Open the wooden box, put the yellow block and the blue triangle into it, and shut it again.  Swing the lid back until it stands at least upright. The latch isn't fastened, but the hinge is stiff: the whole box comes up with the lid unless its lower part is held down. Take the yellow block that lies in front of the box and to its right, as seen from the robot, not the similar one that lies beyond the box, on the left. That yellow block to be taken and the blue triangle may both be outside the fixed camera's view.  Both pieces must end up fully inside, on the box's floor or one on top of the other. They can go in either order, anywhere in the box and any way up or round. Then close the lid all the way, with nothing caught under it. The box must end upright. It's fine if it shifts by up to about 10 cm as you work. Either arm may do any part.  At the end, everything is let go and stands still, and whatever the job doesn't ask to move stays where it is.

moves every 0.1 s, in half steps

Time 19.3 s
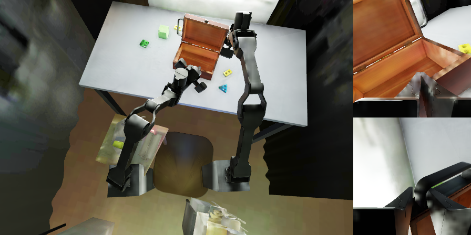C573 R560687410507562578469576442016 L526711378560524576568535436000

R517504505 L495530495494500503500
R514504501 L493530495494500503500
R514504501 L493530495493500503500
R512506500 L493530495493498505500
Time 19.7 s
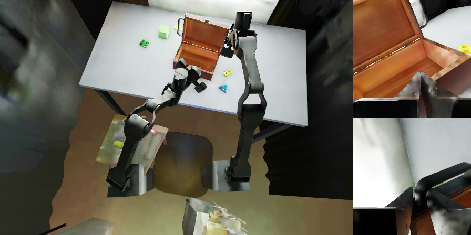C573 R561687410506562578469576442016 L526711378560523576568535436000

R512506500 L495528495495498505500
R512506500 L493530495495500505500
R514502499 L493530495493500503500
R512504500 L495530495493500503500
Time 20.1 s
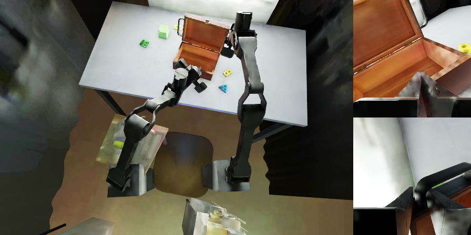C573 R561687410506562578469576443016 L526711378560523576568535436000

R514504499 L495532495493500503500
R512502500 L493528497494498503500
R512502500 L495530495495498505500
R510502500 L493530497493498505500
R512504500 L495530495493500503500
R512504500 L495532495493500503500
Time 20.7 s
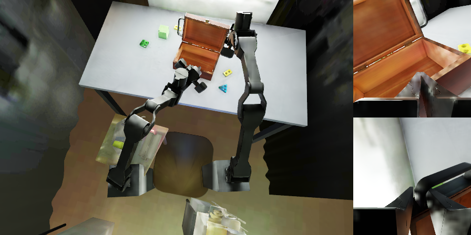C573 R561687410506562578469576443016 L526711378560524576568535436000

R512504500 L493530495495500505500
R512504500 L493528495495500505500
R512504500500504498514 L495530497494500503500
R514504499500504498514 L495530495493500503500
R514506499498504498508 L495528495493500503500
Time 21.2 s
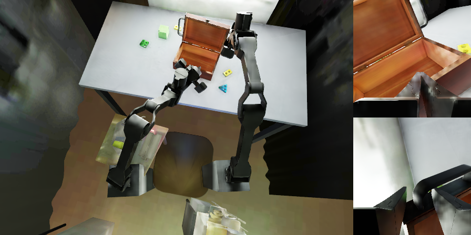C573 R561688410507562578469576442031 L526711378560523576568535435000

R508502500 L493530495493498505500
R508498500 L495530495495498505500
R510498500 L493532497494498503500
R507478474 L493500497494500503500
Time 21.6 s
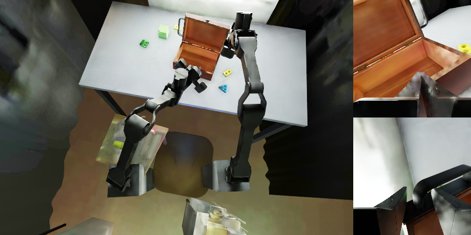C573 R562688409508563577469575442031 L526711378560524576568535435000

R504458448 L495470495493500505500
R503464440495486485540 L477460476493498505500
R506474446492470469540 L462452458
R507498460486456458526 L429462446493494497500
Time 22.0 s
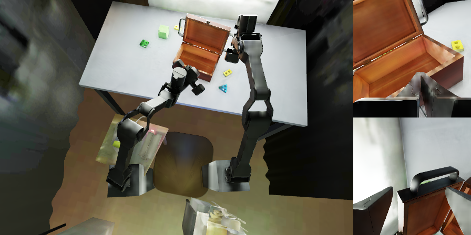C573 R562683399506566575487575435069 L520706371559532574567533433000

R506512468483450454505 L404472445487488494500
R508514476485448454500 L383484463472478491500
R510518478488446456500 L377482483465472486500
R510518480490444457500 L377482493463468485500
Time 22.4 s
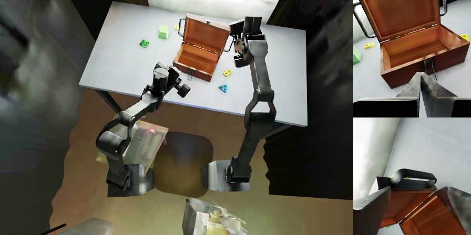C573 R563686393498573568533565432071 L498701365550542576579516440000

R510520480490442457500 L379484494465466486500
R508520480490440459500 L406486495473472489500
R507520482492440459500 L430490497480480492500
R509522482495440460500 L465494498491490496500
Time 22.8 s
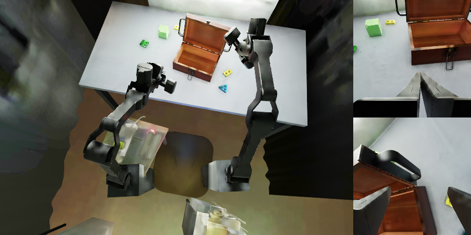C573 R564691389490579560574547452071 L481699364540552576588500453000

R511522482495438462500 L488496500
R508522480496438466500
R508522480498436466500
R509522482500436467500
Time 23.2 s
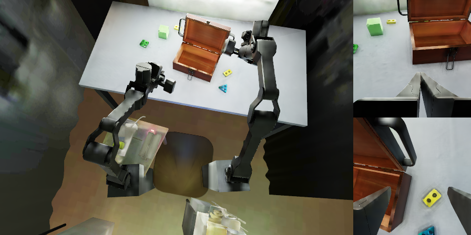C573 R565695385482584552596528490071 L481698363540552576589500454000

R509526482500434467500
R507528482502434469500
R511530482505434471500
R507542482503434475500
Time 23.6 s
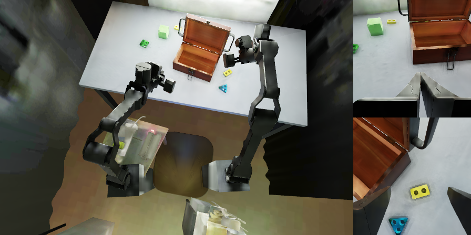C573 R566701381475587542593510535071 L480698364540552576589500454000

R507552484504436477500
R503560493503460485500
R502564502503486493500
R501538506
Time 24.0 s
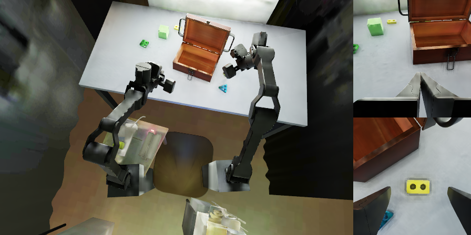C573 R566713379471588537583503556071 L480698364540552576589500454000

R505512503
R504496501
R506496501
R504496501
R505496503
R505498503
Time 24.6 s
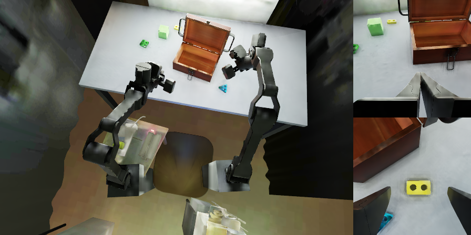C573 R565714380471588537583503556071 L480698364540552576589500454000

R504496501
R504498501
R506498501
R504498501
R504496501
R504498501
R505496503
R505498503
R505496503
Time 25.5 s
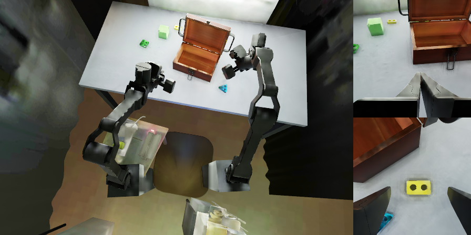C573 R565714380471588537583503556071 L480698364540552576589500454000

R504496501
R504496501
R504498501
R504496501
R505498503
R505496503
R505496503
R506498501
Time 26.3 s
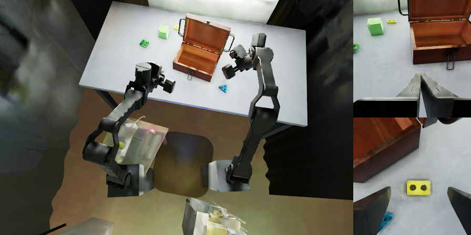C573 R565714380471588537583503556071 L480698364540552576589500454000

R504496501
R503522506
R502548512
R502556512500502498500
R502556510
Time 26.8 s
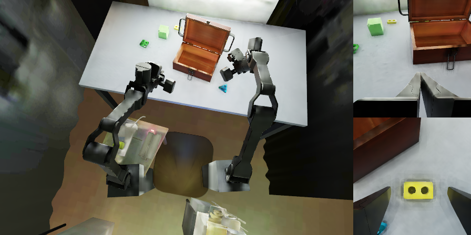C573 R565723381472588537583503556071 L480698364540552576589500454000

R505540507
R507530505
R507514503502502500460
R507502503504502499460
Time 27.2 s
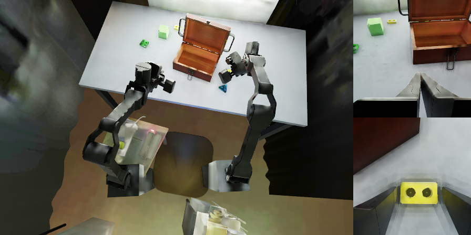C573 R565728381472588537583503556049 L480698364540552576589500454000

R504500501502502498474
R505498503500500498490
R507496503502500498491
R505496503502500498491
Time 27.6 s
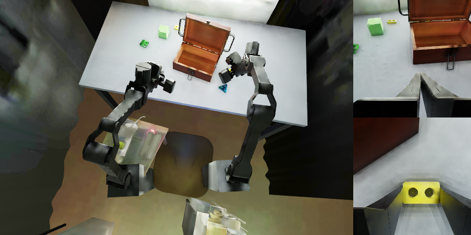C573 R565728381472588537583503555041 L480698364540552576589500454000

R504498501
R505496503
R505498503
R505498503
R505498503
R504498501
R504496501
R505498503
R504498501
R505496503
R506498501
R505496503
R504498501
R505496503
R507496503
R504498501
R504498501
R504496501
R505498503
R505498503
R505496503
R504496501
R506498501
R504498501
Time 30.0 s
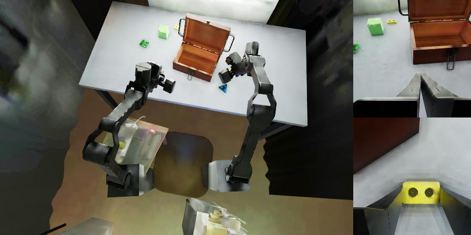C573 R565728381472588537583503555040 L480698364540552576589500454000

R505498503
R505496503
R499464504
R491434504
R477402508502504500490
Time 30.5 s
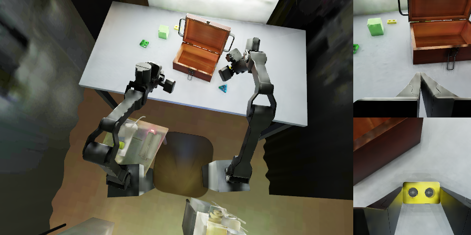C573 R563720382472589537583503556040 L480698364540552576589500454000

R469386510502506502490
R438406516503520504490
R412428521503532507490
R391466525503542514490
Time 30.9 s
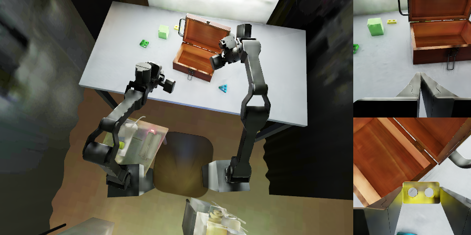C573 R552705385475588541589505545040 L480698364540552576589500454000

R387488527505546515490
R388502529505550517490
R386504530506550519490
R404526532505542517490
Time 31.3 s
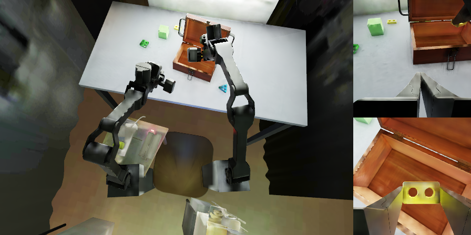C573 R528705390480584550598515514040 L480698364540552576589500454000

R427546536507534513490
R470564534503520507490
R500572531503508504490
R512558520
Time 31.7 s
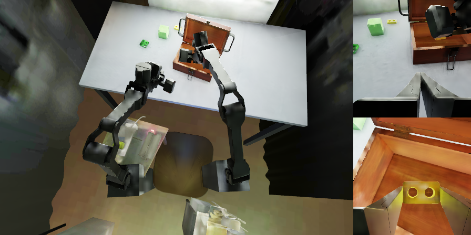C573 R519718396484582556598520499040 L480698364540552576589500454000

R508546511
R503522504
R504518501
R502516498
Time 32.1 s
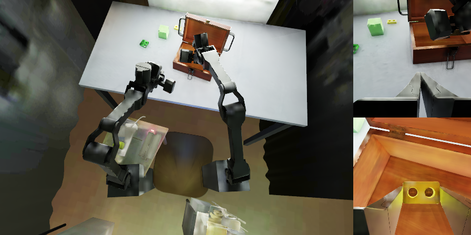C573 R519719398484580558598519500040 L480698364540552576589500454000

R504516497
R502516498
R502518498
R502516498
R504520497
R504518499
R504516497
R504516497
R502518498
R504518497
R504518499
R504518499
R504518497
R502518498
R502518498
R504516497
R504518497
R504518497496500499517
R504518497496502499517
R504516499496502499512
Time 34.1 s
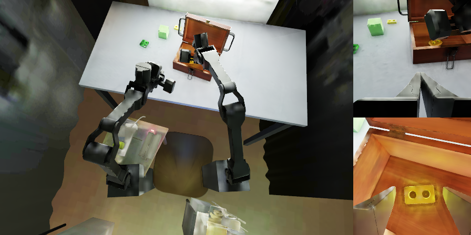C573 R519719398485580558598519500059 L480698364540552576589500454000

R504516497
R502518498
R502518498
R504516497
R505484493
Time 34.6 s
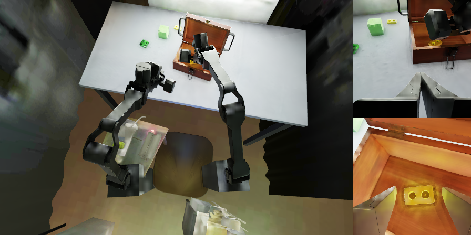C573 R520719398485580558598519499057 L480698364540552576589500454000

R506456489
R508418486
R510386486
R532396465501502496511
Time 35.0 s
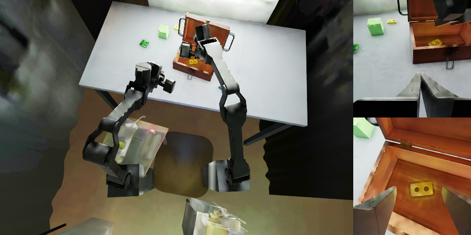C573 R520705393484582555598520499060 L480698364540552576589500454000

R555422445499506492511
R578464426494510489505
R593492419492512487500
R596504415492512487500
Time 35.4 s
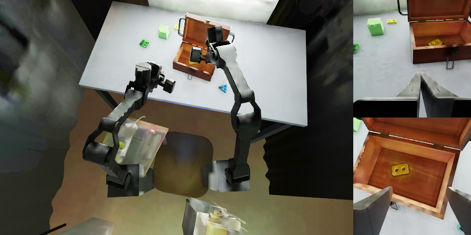C573 R532698381491585552599514493067 L480698364540552576589500454000

R594506415492512487500
R592504415493512487500
R592510415493512485500
R575542433494508489500
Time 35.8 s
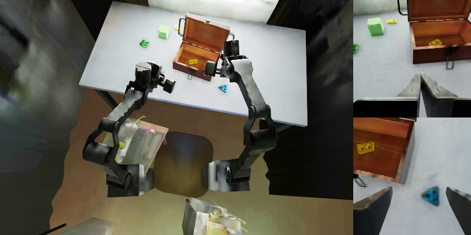C573 R552700361504588547599504484067 L480698364540552576589500454000

R556572451496506491500
R528574478499504494500
R509560494
R505528503
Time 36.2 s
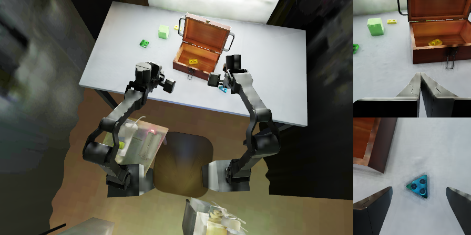C573 R557713356507589545598501483067 L480698364540552576589500454000

R504508501
R504496501
R505496503
R504498501
R502496502
R505494503
R505496503
R505496503
R503496504
R504496501
R505496503
R504498501
R503496504
R503496504
R503496504
R504498501
R504496501
R504496501
hold
R502496502
R504496501
R505498503
R503496504
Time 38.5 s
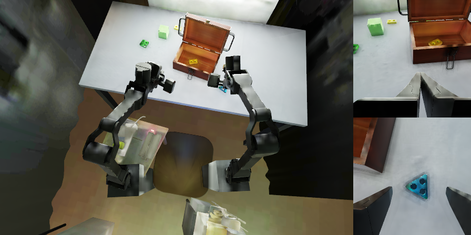C573 R557713356507589545598501482067 L480698364540552576589500454000

hold
hold
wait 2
R501524506502498502500
R500550510
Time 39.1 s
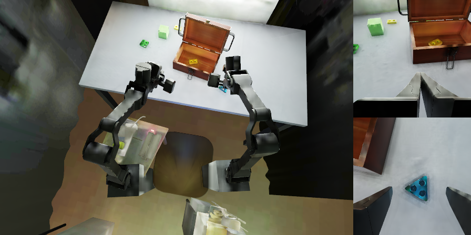C573 R557716357507588546598501483067 L480698364540552576589500454000

R502562510
R500556510
R499544506
R500536502
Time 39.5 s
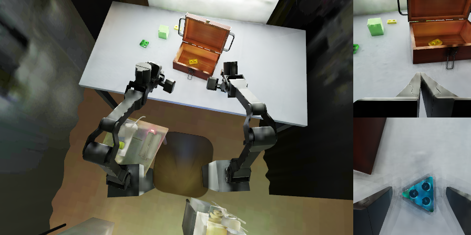C573 R557726359507588546598502483067 L480698364540552576589500454000

R502520500500498500460
R500506500500498500460
R500500500500498500475
R500500500500500500491
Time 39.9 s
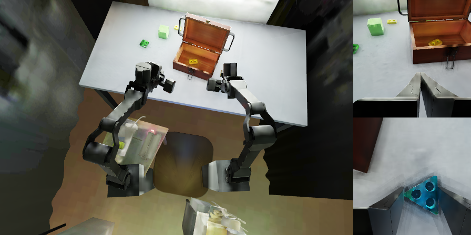C573 R558728359506588546599502484037 L480698364540552576589500454000

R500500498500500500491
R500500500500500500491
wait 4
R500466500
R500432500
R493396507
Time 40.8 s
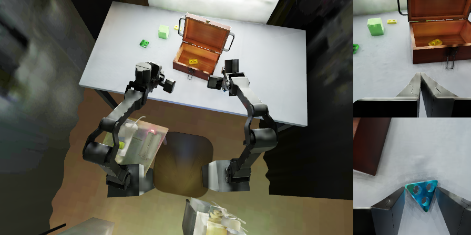C573 R557721359506588546599502484035 L480698364540552576589500454000

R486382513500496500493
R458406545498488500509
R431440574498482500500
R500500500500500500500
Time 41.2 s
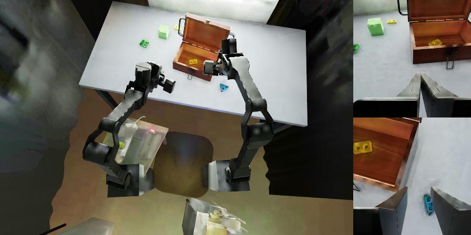C573 R549703368502588547600502491029 L480698364540552576589500454000

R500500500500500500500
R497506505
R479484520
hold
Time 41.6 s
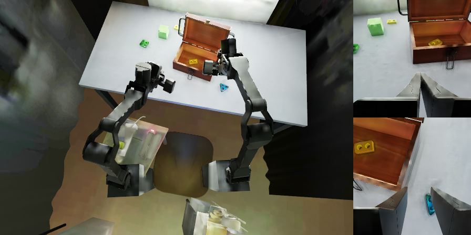C573 R549703368502589546600502491029 L480698364540552576589500454000

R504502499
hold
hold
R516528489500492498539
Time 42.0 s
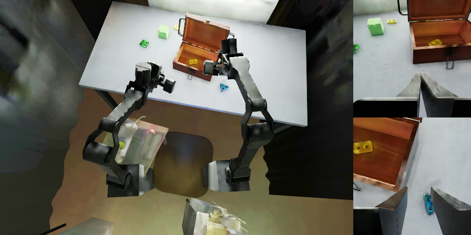C573 R550703368502589546600502490029 L480698364540552576589500454000

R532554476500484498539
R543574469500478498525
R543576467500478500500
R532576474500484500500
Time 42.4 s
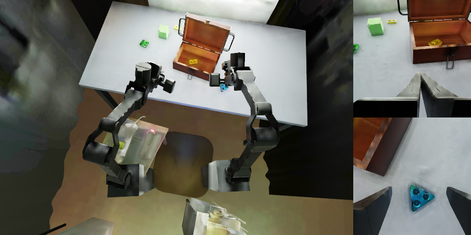C573 R558718361496589545600502505069 L480698364540552576589500454000

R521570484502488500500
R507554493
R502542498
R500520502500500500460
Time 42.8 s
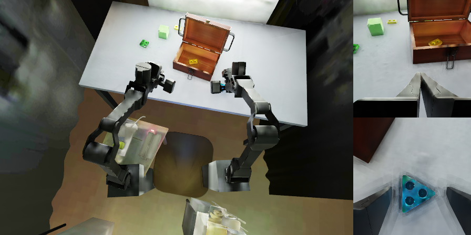C573 R560727360494589546600502509068 L480698364540552576589500454000

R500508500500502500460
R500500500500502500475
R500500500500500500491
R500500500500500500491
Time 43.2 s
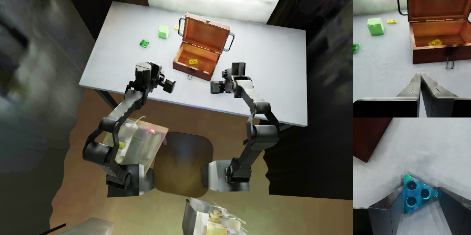C573 R560728360494589546600502508037 L480698364540552576589500454000

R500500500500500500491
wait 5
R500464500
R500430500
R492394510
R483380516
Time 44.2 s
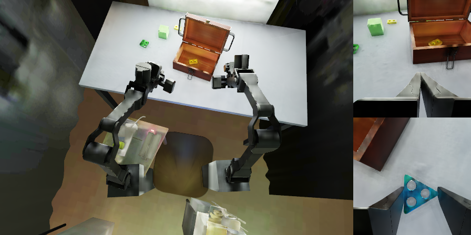C573 R559713361494589546600502508037 L480698364540552576589500454000

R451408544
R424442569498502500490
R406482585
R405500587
